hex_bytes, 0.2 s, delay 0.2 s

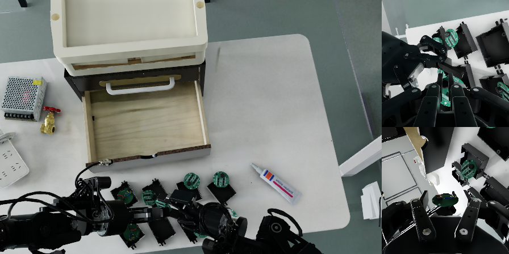R -63 939 117, -87 39 32, 22 86 -46, 61. L -66 930 96, 77 62 14, -63 78 5, 11. Camera 1048, 0 95 32, 100 0 0

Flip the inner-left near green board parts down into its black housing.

7FE8037FC8008008009D77FF7FC7FA800800800F5F
